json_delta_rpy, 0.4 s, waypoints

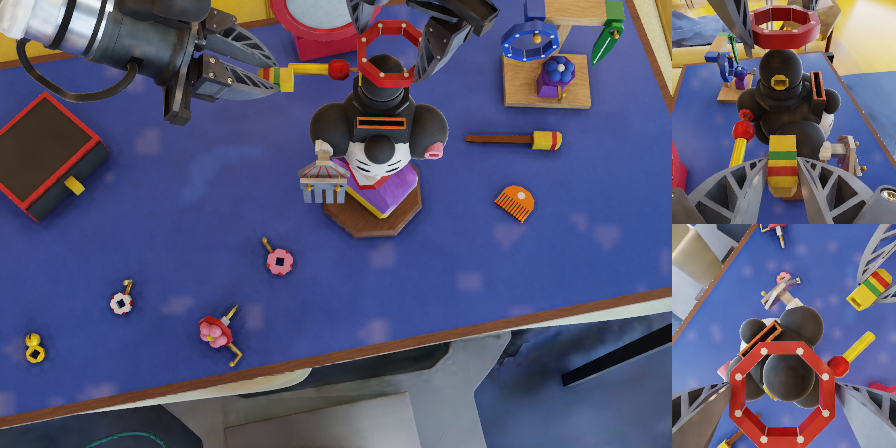R 437 -79 484, -15 20 -97, 80 60 0, 64. L 449 41 439, -12 -81 -57, -99 14 1, 17. Camera 78 31 1036, 34 -5 -94, -15 -99 0

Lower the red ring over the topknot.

{"right": {"position": {"x": 1.0, "y": 8.8, "z": -2.4}, "rotation": {"roll": 0.2, "pitch": 0.0, "yaw": 0.0}, "grip": 0.28}, "left": {"rotation": {"roll": 0.0, "pitch": 0.0, "yaw": 0.1}, "grip": 0.00}}
